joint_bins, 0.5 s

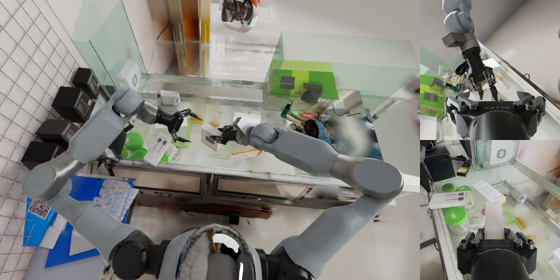R joints -124 -56 80 106 107 -19 -6, 523 34 133, 35 64 -69, 88 -48 1, 37. L joints 145 26 -116 -92 -48 -17 69, 471 102 240, 0 -83 -56, -72 38 -58, 102. Camera 43 18 1038, 44 3 -90, 9 -100 1

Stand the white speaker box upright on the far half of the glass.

145 128 131 124 111 118 101 0 128 128 128 128 128 128 128 255
